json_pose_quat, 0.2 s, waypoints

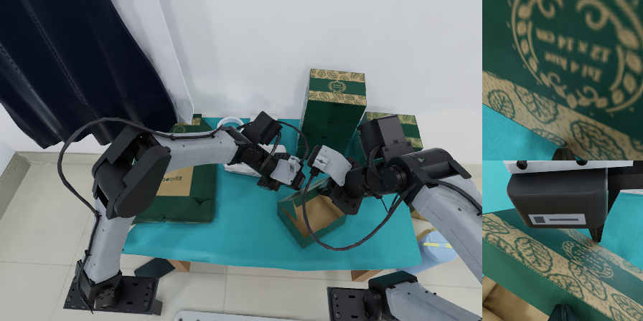R 211 -178 171, 25 47 -84, 90 -44 3, 0. L 274 -133 69, -21 -75 -63, -85 46 -26, 0. Camera -84 -34 738, 54 6 -84, 6 -100 -4
{"right": {"position": [0.211, -0.178, 0.171], "rotation": [0.138, -0.812, -0.512, -0.244], "gripper": 0.000}, "left": {"position": [0.274, -0.133, 0.069], "rotation": [0.294, 0.416, -0.802, 0.313], "gripper": 0.000}}

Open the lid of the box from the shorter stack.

{"right": {"position": [0.204, -0.184, 0.183], "rotation": [0.133, -0.822, -0.509, -0.216]}, "left": {"position": [0.291, -0.109, 0.074], "rotation": [0.286, 0.423, -0.805, 0.301]}}
